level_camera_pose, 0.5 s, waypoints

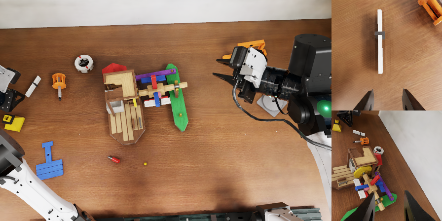R 123 531 314, -78 41 47, 34 -37 87, 26. L -498 851 396, 21 87 45, 92 -2 -40, 28. Camera 914, 0 93 37, 100 0 0
R531633329422541547534463587026 L375713349521587545592498460028

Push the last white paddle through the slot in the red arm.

R531632330422540547534464587027 L374713350520587545592499461029
